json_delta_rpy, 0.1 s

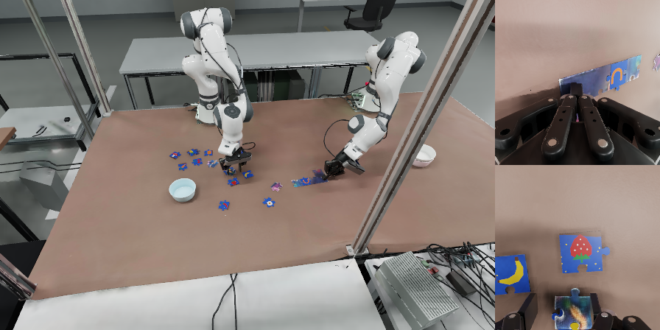R 497 -430 22, -1 -2 -100, 25 -97 2, 57. L 588 8 16, 1 -57 -82, 1 -82 57, 0. Camera 1492 -486 987, -73 9 -68, 12 99 0

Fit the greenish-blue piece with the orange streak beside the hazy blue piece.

{"right": {"position": {"x": -0.7, "y": -1.6, "z": -0.7}, "rotation": {"roll": 0.0, "pitch": 0.0, "yaw": -0.3}}}
